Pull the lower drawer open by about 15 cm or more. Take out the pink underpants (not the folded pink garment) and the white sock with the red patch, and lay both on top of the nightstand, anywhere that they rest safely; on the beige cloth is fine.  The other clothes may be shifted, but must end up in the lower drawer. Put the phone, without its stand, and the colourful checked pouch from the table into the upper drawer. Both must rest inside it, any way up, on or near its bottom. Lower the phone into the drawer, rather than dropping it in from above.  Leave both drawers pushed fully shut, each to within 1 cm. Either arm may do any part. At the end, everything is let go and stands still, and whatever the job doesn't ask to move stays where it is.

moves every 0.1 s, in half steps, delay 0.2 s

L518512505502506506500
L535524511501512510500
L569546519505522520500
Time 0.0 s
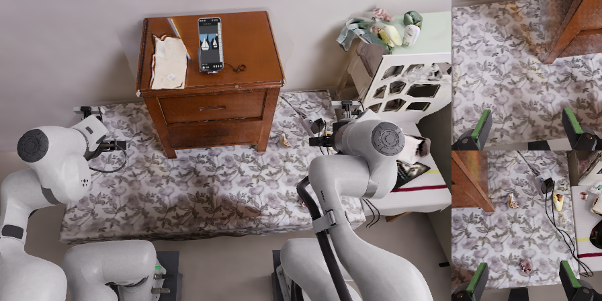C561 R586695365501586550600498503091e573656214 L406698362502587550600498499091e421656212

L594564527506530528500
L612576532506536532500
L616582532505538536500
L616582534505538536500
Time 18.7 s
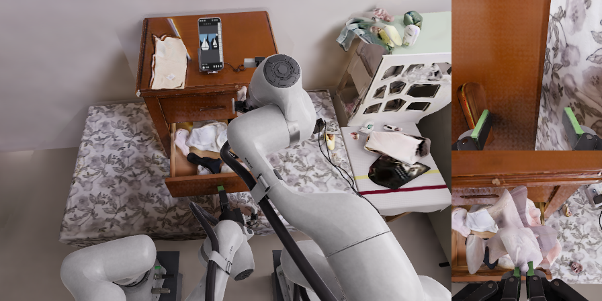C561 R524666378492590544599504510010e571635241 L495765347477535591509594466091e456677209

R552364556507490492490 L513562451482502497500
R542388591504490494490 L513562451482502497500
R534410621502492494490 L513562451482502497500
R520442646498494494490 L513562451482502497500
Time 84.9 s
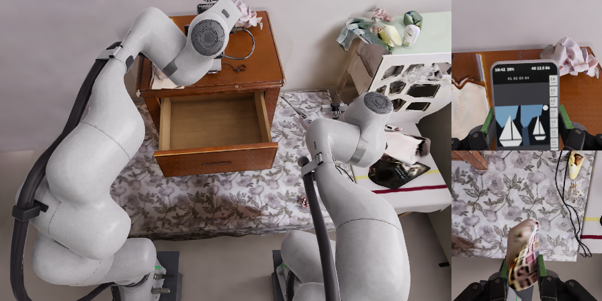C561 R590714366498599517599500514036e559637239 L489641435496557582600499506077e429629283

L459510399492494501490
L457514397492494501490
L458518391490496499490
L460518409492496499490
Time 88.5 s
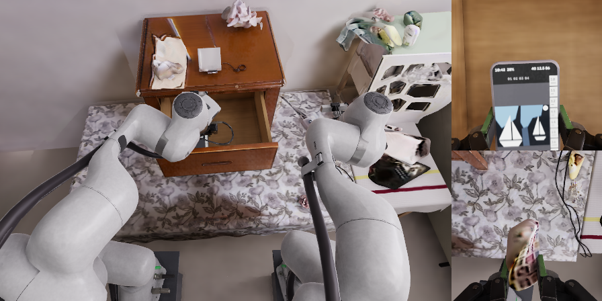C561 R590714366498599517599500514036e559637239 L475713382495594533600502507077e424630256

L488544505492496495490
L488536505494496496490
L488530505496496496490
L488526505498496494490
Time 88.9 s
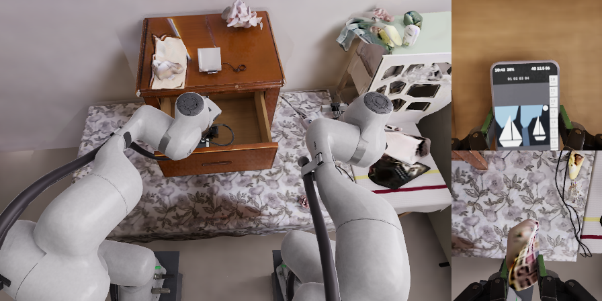C561 R590714366498599517599500514036e559637239 L476720382496596528600503507077e424629261

L488522505500496494490
L488516505502496494490
L486518505502496496490
L486520503502496496490
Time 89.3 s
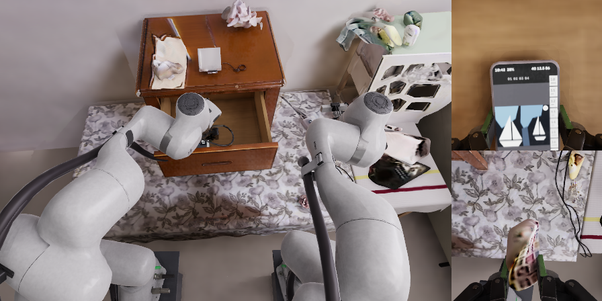C561 R590714366498599517599500514036e559637239 L476723382496596526600502507077e425628263

L486518503504496496490
L484514503504496496490
L484510501504496496514
L484506501504496496513
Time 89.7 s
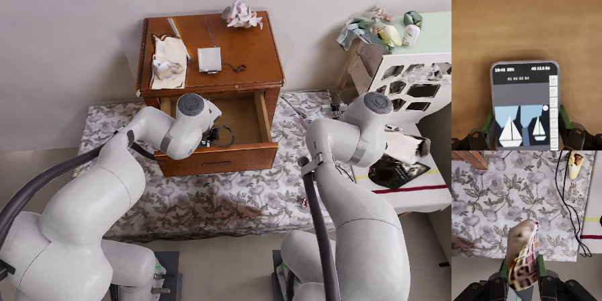C561 R590714366498599517599500514036e559637239 L476724382497597526600502507077e425628264

L484506501504496496513
L484506501502496496507
L482508497
L486506493
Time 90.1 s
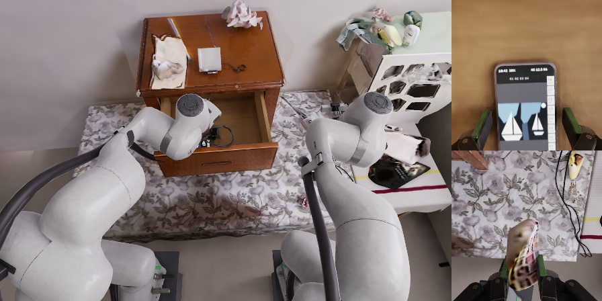C561 R590714366498599517599500514036e559637239 L476725383498596527600500508090e425628264

L492504493
L496500494
L500498496
hold
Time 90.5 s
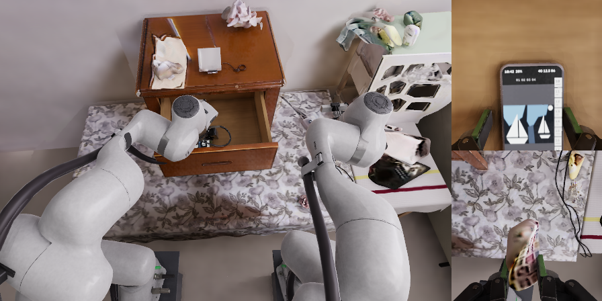C561 R590714366498599517599500514036e559637239 L474725383498596527600500509090e425628263

hold
hold
hold
hold
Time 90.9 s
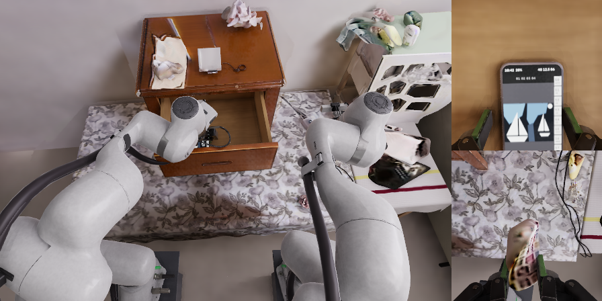C561 R590714366498599517599500514036e558637239 L474725382498596527600500508090e425629261

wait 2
R486482505500504500490 L500484500502500502500
R471466510500506500490 L500464500506500502500
R444432522500514500490 L500428498512500503500
R422402529500518502490 L498398494516498503500
R407382534498522502490 L493374487518498503500
R401374535498524502490 L487360483520498505500
R397378535496522504490 L482354477522498506500
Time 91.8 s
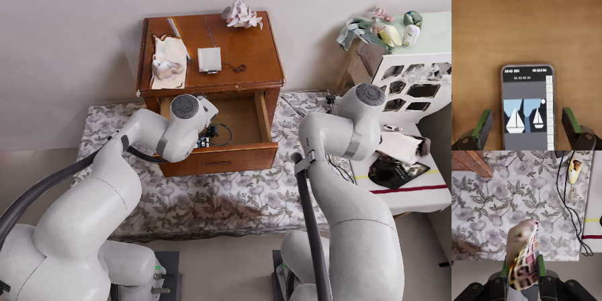C561 R579702370500598519600499507036e557638240 L475712383498594535600499508090e424630254

R393386535496520504490 L474352474524498506500
R385402536494516504490 L467358460524498506500
R375416535494514506490 L460364447526498506500
R364436530492506505490 L452392416524498506500
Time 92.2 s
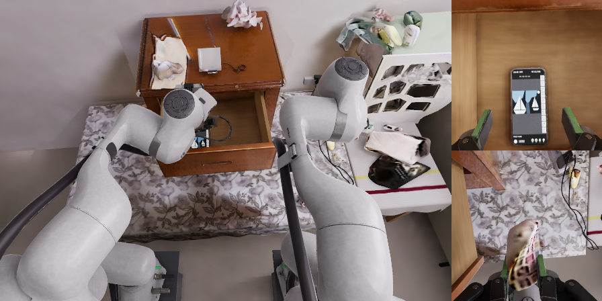C561 R565687374502598521600498500036e555637241 L474693380498589545600498508090e422634242

R358450526492502505490 L450420390524500506500
R352468518492496505490 L449460366522500506500
R349480513492492503490 L446488352520498505500
R351498510494488504490 L444506350518498503500
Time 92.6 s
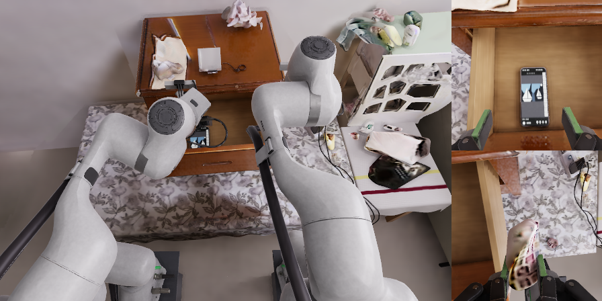C561 R545679378502598520600498500036e554635246 L470679368497583555600499508090e417643226

R353510508494488504490 L446512354518496501500
R379542508494490506490e519482543 L456512383514496499500
R401570511496494506490e519484539 L466510409512494497500
R439596514498498506490 L476508444508494497500e467572460
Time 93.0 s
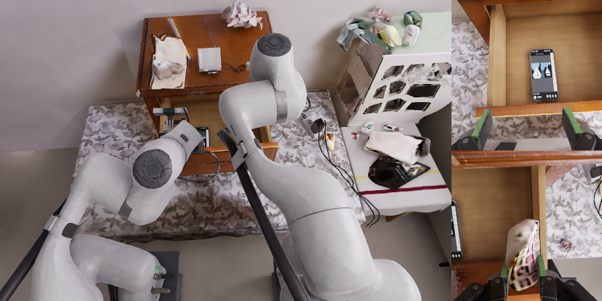C561 R524681377501598519600498508036e554634250 L464679348495579562600502506090e409659210

R465616514 L486508471504494496500
R485626509 L493506485
R492628505 L496506494
R494620502 L498504496
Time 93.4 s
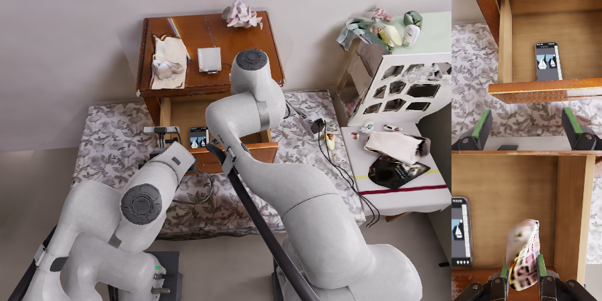C561 R516697379499599517599499510036e555632253 L462679342494576565600501507090e404670203

R494612500 L498502496
R492584499 L500502496
R490562499 L500500496
R488536499
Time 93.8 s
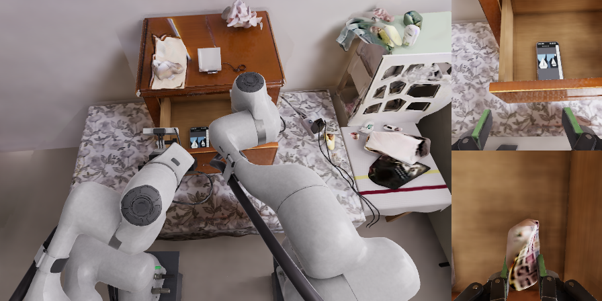C561 R517714379500599517599499510036e555632255 L461680341494576565600500509090e404670203

R486522501
R486510501
R486510499
R488510497500504504535
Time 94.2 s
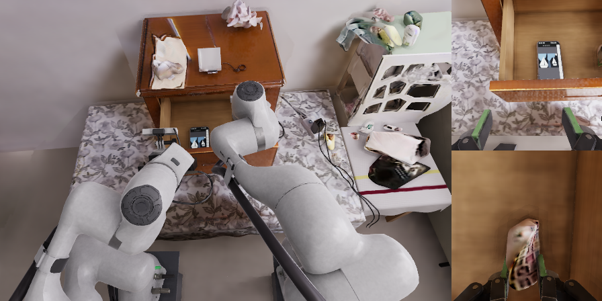C561 R517718379499599517599499510036e555632256 L461680341494576564600500509090e404670203

R488510497500504504535
R488508497500504504535
R488506499500502502527
R492502501500502502517
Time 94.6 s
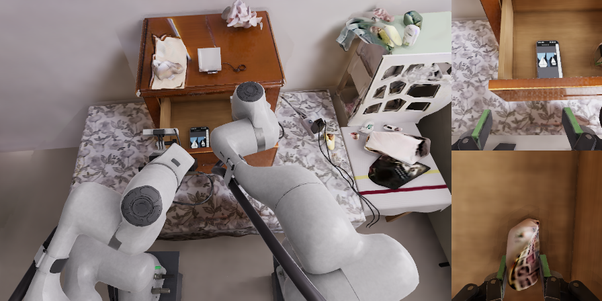C561 R516720379499599517600500509058e555632256 L462680341494576564600500509090e403670203

R496498502500500500508
R500496502
R502496502
R502496502
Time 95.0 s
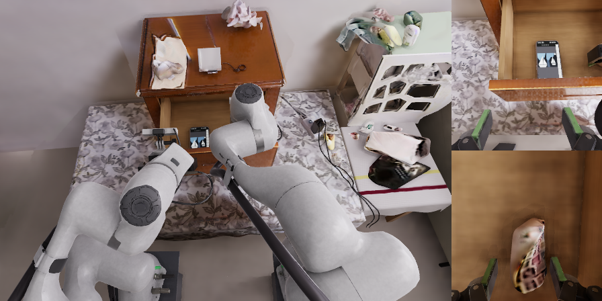C561 R515720379498599517600500508071e556632257 L462680341495576564600499509090e403670203

R502496502
R502496502
R502496502
R502496502
R502496502
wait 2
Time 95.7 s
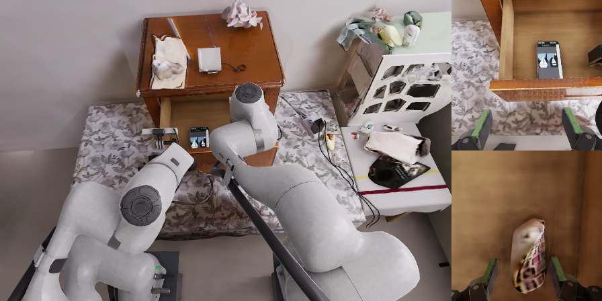C561 R515720379498598517600500508071e556632257 L461680341494576564600500509090e403670203

hold
hold
hold
R500478498500500500500 L506512498
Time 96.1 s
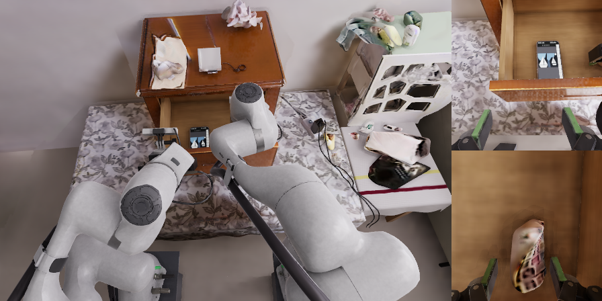C561 R516719379499598518600500509071e556632257 L462680341494576564600500509090e403670204

R500454498502500500500 L512522499502500500500
R500426498504500500500 L520536499504500500500
R502408494504500500500 L524548500508500501500
R505396488506500498500 L530554500510500501500
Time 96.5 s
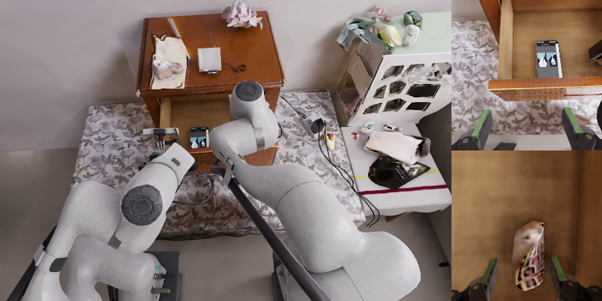C561 R515715380498598519600501509071e556632256 L462681341494577564600501509090e403670204

R507420486 L524544504510500499500
R507422484 L528548504510500497500
R507420484504500498500 L532554506512500495500
R507410486 L538564507512500495500
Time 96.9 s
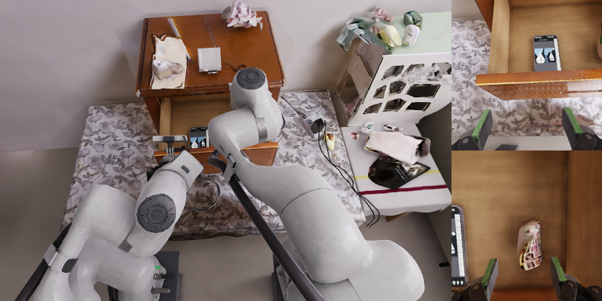C561 R515702381497597522600501508071e557632253 L466687340492575565600503508090e402670204

R507428486 L530554506510498495500
R513424485504500498500 L529552518512498495500
R519422485 L532550528515498493500
R525412484504498496500 L537556539514500495500
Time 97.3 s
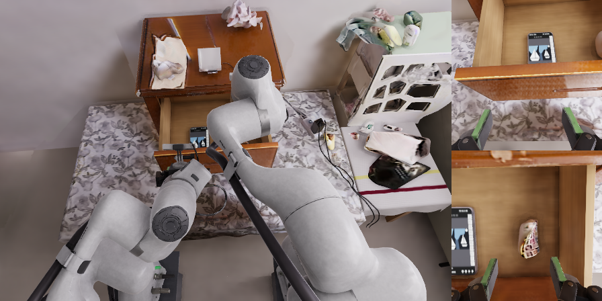C561 R515689381497597525600502508071e557633251 L471694341492572569600503508090e403670203

R521432485 L528548532510498495500
R541448483504498498500 L513534537508498495500
R564464480504498498500 L503518542506496494500
R584468478504498498500 L497508548506496494500
